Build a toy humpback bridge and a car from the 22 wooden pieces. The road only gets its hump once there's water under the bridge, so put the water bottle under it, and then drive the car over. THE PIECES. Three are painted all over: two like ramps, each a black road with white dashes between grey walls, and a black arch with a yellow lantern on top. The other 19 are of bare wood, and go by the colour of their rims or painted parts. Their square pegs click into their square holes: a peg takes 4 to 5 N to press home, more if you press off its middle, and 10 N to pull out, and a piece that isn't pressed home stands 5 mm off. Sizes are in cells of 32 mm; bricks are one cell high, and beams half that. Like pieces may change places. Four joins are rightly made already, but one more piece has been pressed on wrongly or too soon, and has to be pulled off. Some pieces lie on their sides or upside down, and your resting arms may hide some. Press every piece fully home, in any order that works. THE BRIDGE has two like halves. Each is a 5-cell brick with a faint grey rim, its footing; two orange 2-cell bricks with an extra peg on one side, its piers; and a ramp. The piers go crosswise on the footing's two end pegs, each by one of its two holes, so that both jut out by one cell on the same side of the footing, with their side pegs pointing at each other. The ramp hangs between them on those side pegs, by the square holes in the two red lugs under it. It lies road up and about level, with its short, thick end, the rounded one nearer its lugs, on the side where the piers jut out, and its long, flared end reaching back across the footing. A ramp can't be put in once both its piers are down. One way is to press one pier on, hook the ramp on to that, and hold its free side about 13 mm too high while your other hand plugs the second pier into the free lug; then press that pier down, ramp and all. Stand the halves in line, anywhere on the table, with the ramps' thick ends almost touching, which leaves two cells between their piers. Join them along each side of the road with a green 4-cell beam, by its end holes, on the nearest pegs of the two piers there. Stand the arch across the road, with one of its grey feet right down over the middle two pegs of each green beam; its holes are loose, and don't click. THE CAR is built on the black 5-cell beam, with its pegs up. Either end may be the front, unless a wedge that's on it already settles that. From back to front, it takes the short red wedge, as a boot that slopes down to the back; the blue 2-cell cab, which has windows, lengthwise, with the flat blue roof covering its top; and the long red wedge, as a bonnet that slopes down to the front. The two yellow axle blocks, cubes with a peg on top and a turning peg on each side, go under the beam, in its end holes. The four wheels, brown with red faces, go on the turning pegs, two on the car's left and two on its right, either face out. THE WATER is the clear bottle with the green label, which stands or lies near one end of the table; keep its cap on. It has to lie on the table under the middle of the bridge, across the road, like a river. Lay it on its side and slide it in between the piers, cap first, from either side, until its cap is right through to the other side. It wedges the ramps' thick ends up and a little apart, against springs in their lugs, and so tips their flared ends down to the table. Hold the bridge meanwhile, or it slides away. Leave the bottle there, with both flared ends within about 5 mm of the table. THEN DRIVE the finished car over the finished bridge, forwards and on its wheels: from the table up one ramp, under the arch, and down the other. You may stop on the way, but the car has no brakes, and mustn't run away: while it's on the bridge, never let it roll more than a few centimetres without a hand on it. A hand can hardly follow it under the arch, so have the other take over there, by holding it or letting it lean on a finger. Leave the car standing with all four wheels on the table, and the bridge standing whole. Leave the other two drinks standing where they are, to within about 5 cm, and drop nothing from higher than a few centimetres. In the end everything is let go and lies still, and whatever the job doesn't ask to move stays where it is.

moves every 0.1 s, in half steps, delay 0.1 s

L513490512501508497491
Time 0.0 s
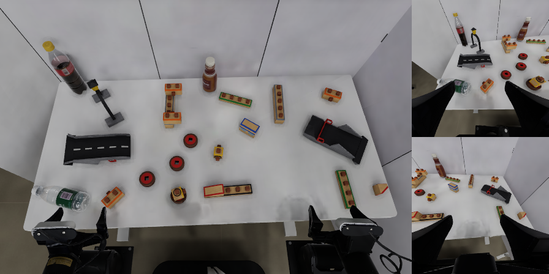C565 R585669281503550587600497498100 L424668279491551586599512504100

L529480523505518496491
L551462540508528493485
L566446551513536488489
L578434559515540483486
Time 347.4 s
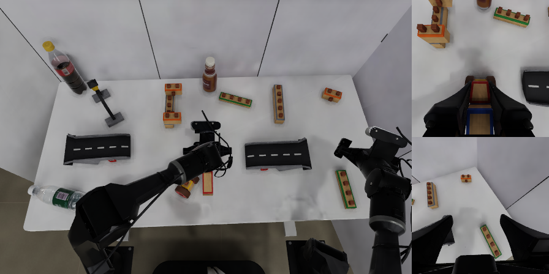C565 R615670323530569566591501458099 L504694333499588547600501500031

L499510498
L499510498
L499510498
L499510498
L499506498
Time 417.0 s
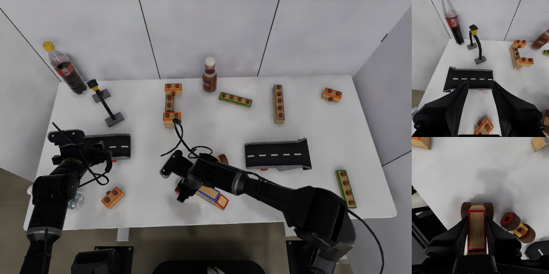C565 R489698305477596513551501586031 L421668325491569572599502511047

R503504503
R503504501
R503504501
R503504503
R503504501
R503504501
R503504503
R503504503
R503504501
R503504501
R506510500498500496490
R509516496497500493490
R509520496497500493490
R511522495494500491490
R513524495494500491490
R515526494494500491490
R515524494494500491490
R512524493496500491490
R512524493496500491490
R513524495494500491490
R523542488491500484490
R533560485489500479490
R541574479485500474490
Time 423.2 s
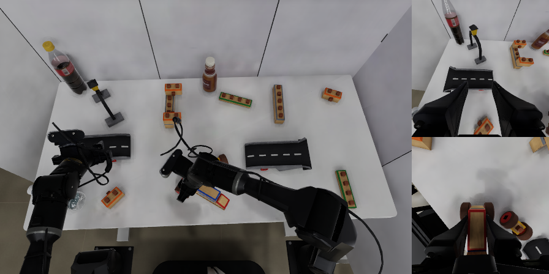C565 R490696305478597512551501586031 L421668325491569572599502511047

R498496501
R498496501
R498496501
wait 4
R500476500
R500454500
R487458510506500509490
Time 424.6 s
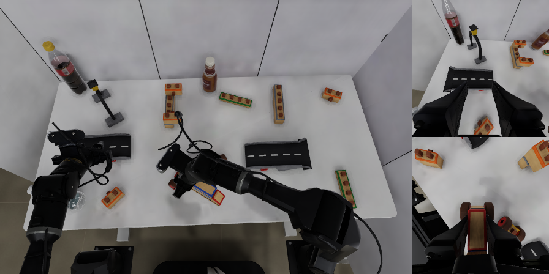C565 R485690308468593518551501586031 L421668325491569572599502511047

R469514513515498520490
R472514511514498518490
R477512507510498515490
R484514504506500510490
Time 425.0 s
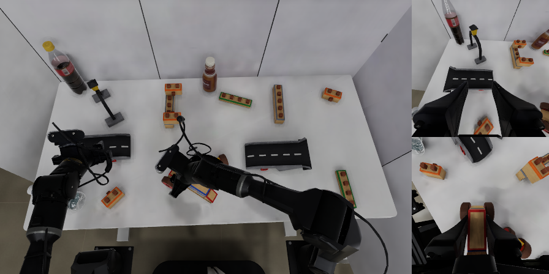C565 R480692310458587524550500586031 L421668325491569572599502511047

R492518501504500505490
R496522500
R497526499
R496528500
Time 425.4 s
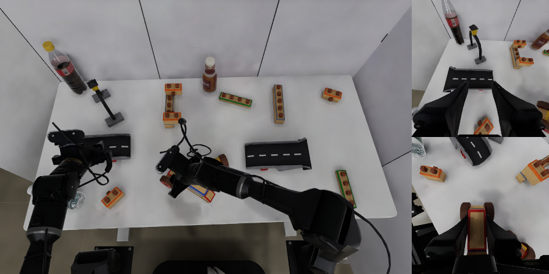C565 R479693311455586526551500586031 L421668325491569572599502511047

R496528500
R497524499
R497520499
R497518499
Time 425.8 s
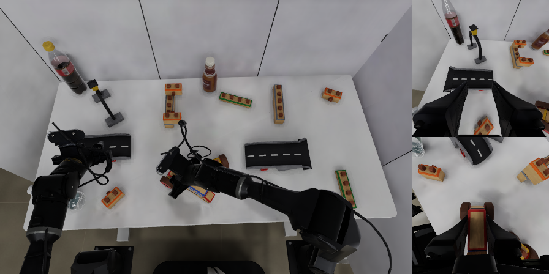C565 R479694311455585526551500586031 L421668325491569572599502511047

R497516499
R497516499
R497516499
R497516499
R497516499
R497516499
R499514498
R499508498
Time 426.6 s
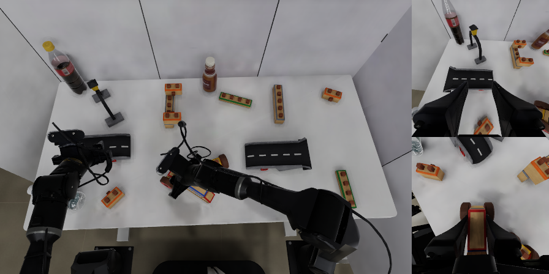C565 R479696311455585526551500586031 L421668325491569572599502511047

hold
hold
hold
R497508499
R499514498
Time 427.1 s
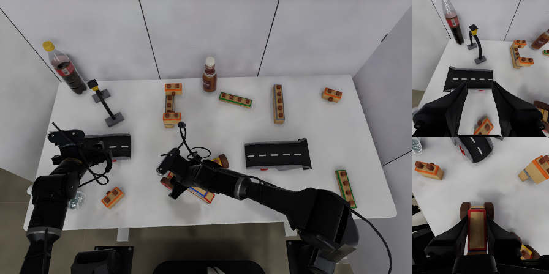C565 R479696310455585526550500586031 L421668325491569572599502511047

R500516500
R500516500
R500516500
R500514500
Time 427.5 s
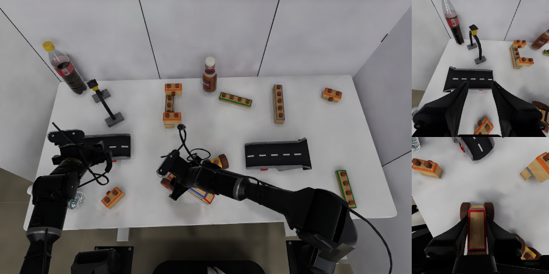C565 R479699310455585526550500586031 L421668325491569572599502511047

R501510502
R501504502
R501502502500500500517
R501502502499500498517
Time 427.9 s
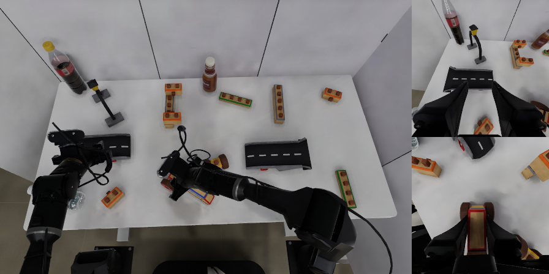C565 R479700310455585526550500586033 L421668325491569572599502511047

R501502502499500498512
hold
hold
hold
R503504501
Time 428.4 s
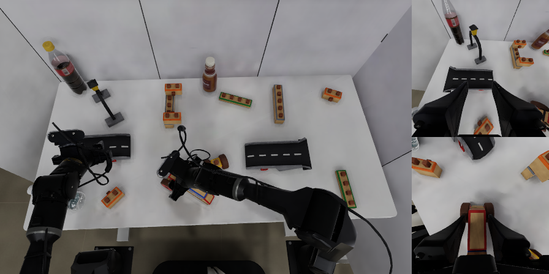C565 R479700310454585527550500586047 L421668325491569572599502511047

R504504498
R504504498
R504504498
R502504499
R502504499
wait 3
R502500499500500500472
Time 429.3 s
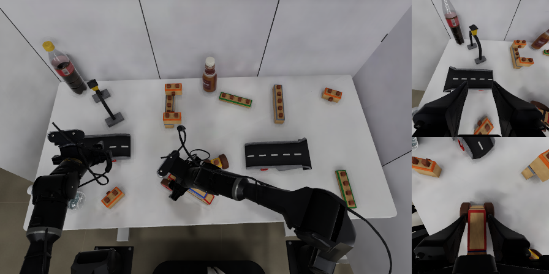C565 R479700310455585526550500586047 L421668325491569572599502511047

R503500501500500500472
R502500499500500500484
R502500499500500500489
R502500499500500500489
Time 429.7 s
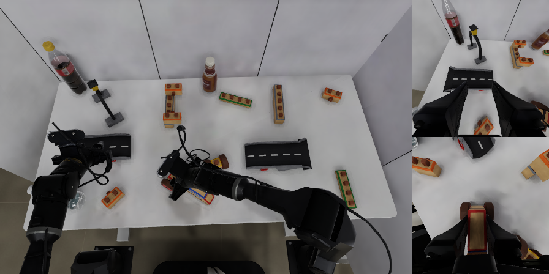C565 R479700310455585526550500586031 L421668325491569572599502511047

R502500499500500500489
R502476499
R501450497501500497490
R529426503501492493490
R551404507503482492490
R573394505505470491490
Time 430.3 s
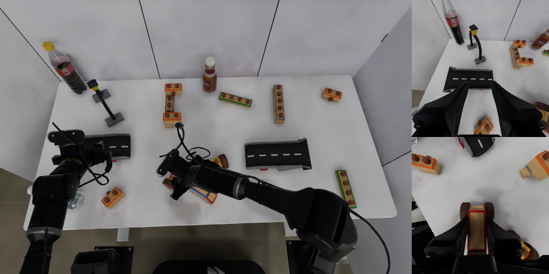C565 R482696310459588525548498588031 L421668325491569572599502511047

R584396500503464492490
R585404487504458494490
R582410478503454497490
R570432471502454499490
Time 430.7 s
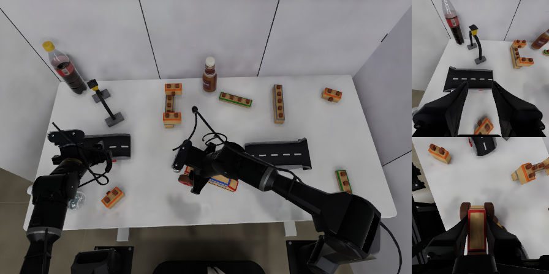C565 R495681310461590517529495595031 L421668325491569572599502511047

R564454467500452500490
R554492467496454502490
R548528465494454502490
R545552462493454505490
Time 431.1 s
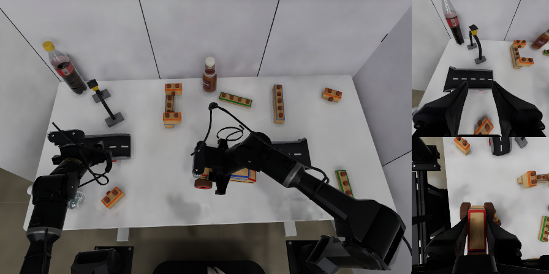C565 R506676306459591506504495600031 L421668325491569572599502511047

R544558460494454507490
R539552463496456512490
R532542467498462516490
R521528476500472515490
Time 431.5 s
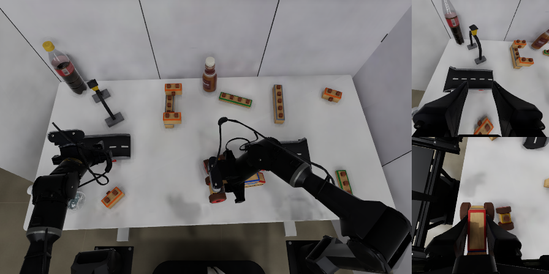C565 R514687299459590489478501597031 L421668325491569572599502511047

R516522481500480515490
R512518482502484514490
R511516485501488513490
R506508489500492511490
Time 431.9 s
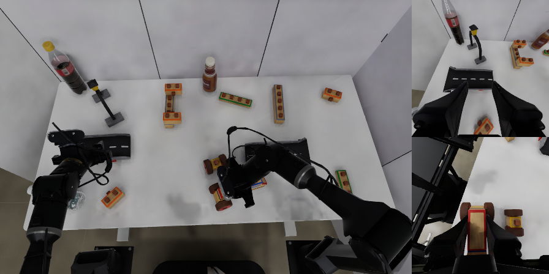C565 R517692295455588482465501594031 L421668325491569572599502511047

R502508495501496508490
R499508498500500506490
R497510499500502506490
R497512499
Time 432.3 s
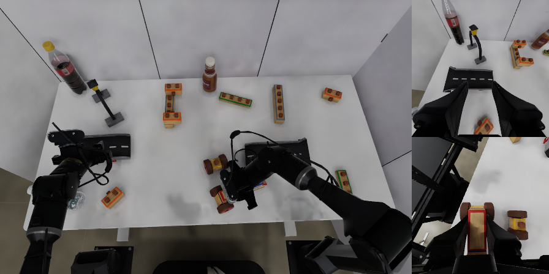C565 R518694294454587481461500592031 L421668325491569572599502511047

R497514499
R497516499
R498510501
R498506501
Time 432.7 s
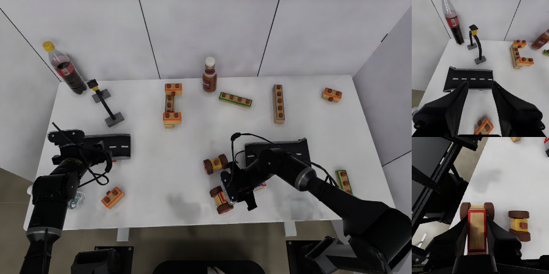C565 R518696294453586482461498592031 L421668325491569572599502511047

hold
hold
hold
hold
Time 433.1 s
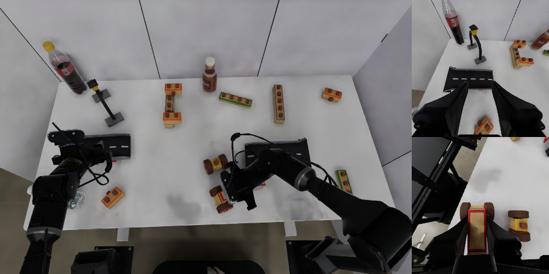C565 R518696295453586482462498592031 L421668325491569572599502511047

hold
hold
hold
hold
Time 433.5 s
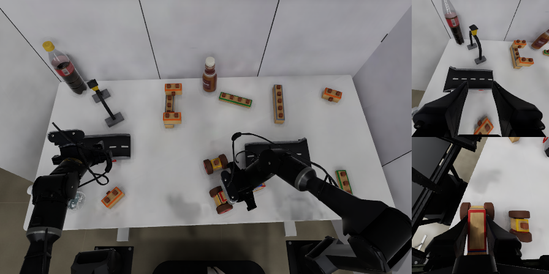C565 R518697294452586481462499593031 L421668325491569572599502511047

hold
R500506500
R500512500
R499514498
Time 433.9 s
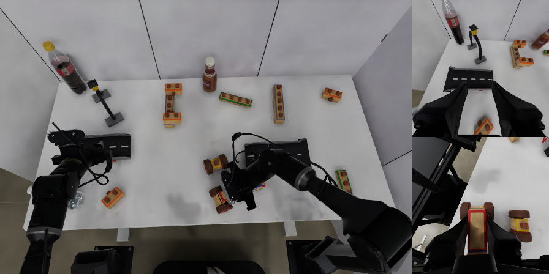C565 R518697294452586482463499593031 L421668325491569572599502511047

R500516500
R500516500
R500514500
R500508500
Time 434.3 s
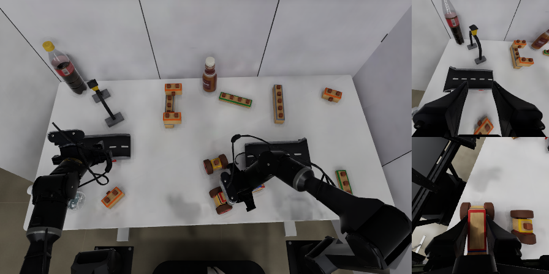C565 R518700294452586482463498593031 L421668325491569572599502511047

hold
R500502500499500498517
R500500500499500498517
R500500500499500498511
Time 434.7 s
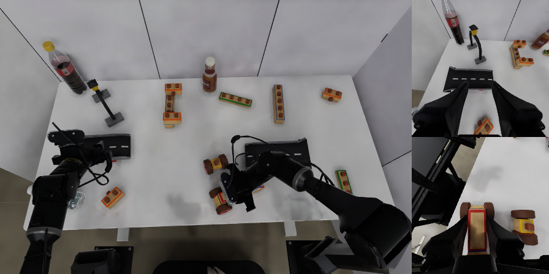C565 R518700294451586482463498593041 L421668325491569572599502511047

hold
hold
hold
hold
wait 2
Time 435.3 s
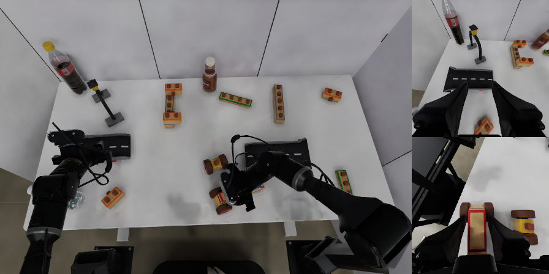C565 R518700295451586482463499593047 L421668325491569572599502511047

hold
hold
hold
R509476501
